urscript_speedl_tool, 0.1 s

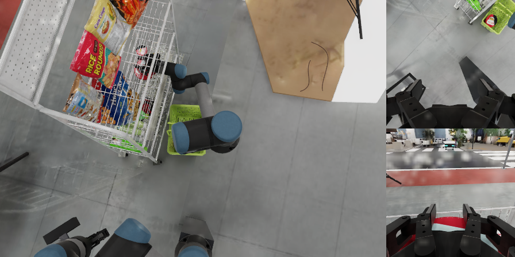R -323 1664 755, -91 27 32, 33 0 94, 42. L -318 1001 -152, 0 100 0, 84 0 54, 85. Camera 1297, 0 98 21, 100 0 0

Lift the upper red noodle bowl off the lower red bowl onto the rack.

speedl(in_tool([-0.003, -0.004, -0.013, 0.00, 0.00, 0.00]), a=5) # right
rq_move(128) # right
speedl(in_tool([0.000, 0.000, 0.000, 0.00, 0.00, 0.00]), a=5) # left
rq_move(0) # left
